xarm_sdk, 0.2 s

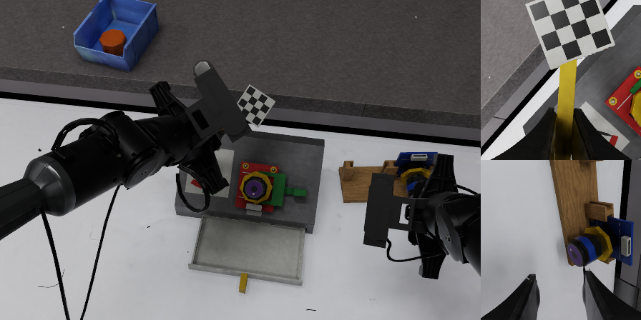R 429 -233 112, 58 1 -82, 82 2 58, 31. L 463 72 184, 71 -26 -65, -63 -64 -44, 10. Camera 18 -46 758, 57 10 -81, 18 -98 0
right.set_servo_cartesian([428.6, -233.1, 112.1, 144.9, 0.0, 91.1])
right.set_gripper_position(261)
left.set_servo_cartesian([462.7, 71.6, 184.1, -146.2, -38.3, -67.3])
left.set_gripper_position(87)

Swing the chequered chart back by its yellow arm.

right.set_servo_cartesian([428.6, -233.1, 112.2, 144.8, 0.0, 91.2])
right.set_gripper_position(253)
left.set_servo_cartesian([452.3, 64.2, 179.5, -144.3, -31.4, -78.3])
left.set_gripper_position(62)
